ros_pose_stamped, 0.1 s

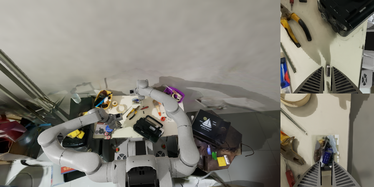R 645 -18 31, 17 7 -98, 99 0 17, 25. L 392 159 36, 7 -32 -95, -98 -21 0, 17. Camera -82 -3 1302, 53 -2 -85, -6 -100 -2
right_pose: {position: {x: 0.6454, y: -0.0179, z: 0.0313}, orientation: {x: 0.701, y: 0.707, z: 0.083, w: 0.037}}
right_gripper: {position: 0.0247}
left_pose: {position: {x: 0.3921, y: 0.1589, z: 0.0358}, orientation: {x: 0.767, y: -0.620, z: 0.128, w: 0.104}}
left_gripper: {position: 0.0170}

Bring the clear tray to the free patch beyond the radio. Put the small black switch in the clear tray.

right_pose: {position: {x: 0.6454, y: -0.0179, z: 0.0313}, orientation: {x: 0.701, y: 0.708, z: 0.084, w: 0.037}}
right_gripper: {position: 0.0190}
left_pose: {position: {x: 0.3920, y: 0.1588, z: 0.0298}, orientation: {x: 0.767, y: -0.620, z: 0.128, w: 0.103}}
left_gripper: {position: 0.0179}
